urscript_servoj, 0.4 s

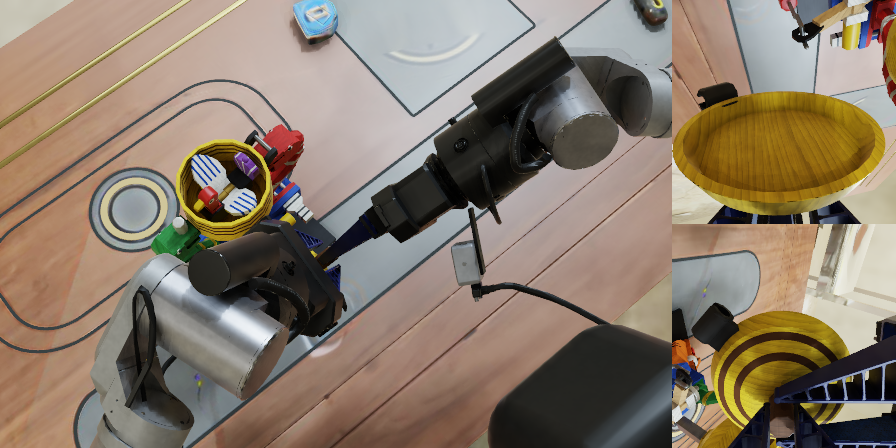R joints -66 -75 39 -117 -120 44 135, 381 -3 260, 12 87 -49, -15 50 85, 16. L joints -89 58 -38 -102 103 84 -66, 383 3 263, 15 -50 -85, 98 -3 19, 30. Camera 142 183 1201, 26 -21 -94, -63 -78 0
servoj([-1.1442, -1.3175, 0.6762, -2.0368, -2.1012, 0.7656, 2.3618]) # right
rq_move(216) # right
servoj([-1.5530, 1.0063, -0.6710, -1.7883, 1.8005, 1.4667, -1.1510]) # left
rq_move(181) # left

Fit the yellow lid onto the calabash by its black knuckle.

rq_move(255) # right
servoj([-1.5474, 0.9888, -0.6855, -1.7855, 1.7854, 1.4592, -1.1466]) # left
rq_move(255) # left
